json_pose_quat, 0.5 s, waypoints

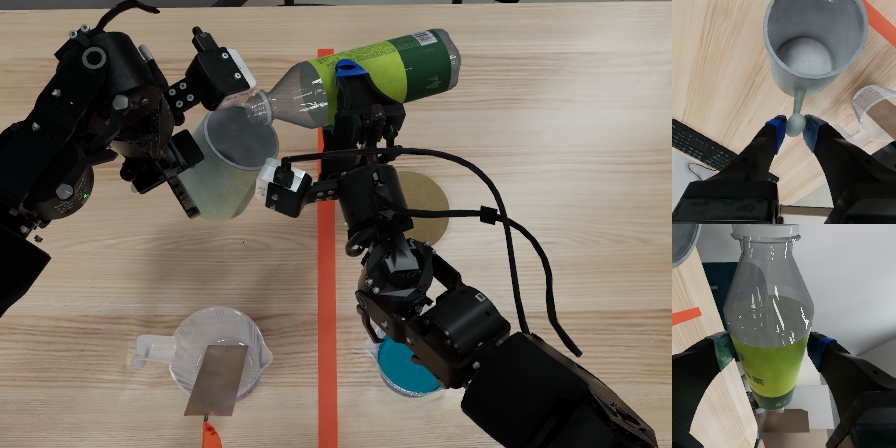R 459 -12 196, 97 25 -6, 9 -14 99, 63. L 388 147 195, 17 -1 -99, -84 -53 -14, 16. Camera 55 -10 901, 35 0 -94, 0 -100 0
{"right": {"position": [0.459, -0.012, 0.196], "rotation": [0.376, 0.492, 0.536, 0.574], "gripper": 0.063}, "left": {"position": [0.388, 0.147, 0.195], "rotation": [0.039, -0.871, 0.485, -0.076], "gripper": 0.016}}

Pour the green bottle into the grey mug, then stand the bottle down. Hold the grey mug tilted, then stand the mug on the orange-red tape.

{"right": {"position": [0.460, -0.014, 0.167], "rotation": [0.207, 0.614, 0.435, 0.625], "gripper": 0.022}, "left": {"rotation": [0.039, -0.872, 0.481, -0.078], "gripper": 0.000}}
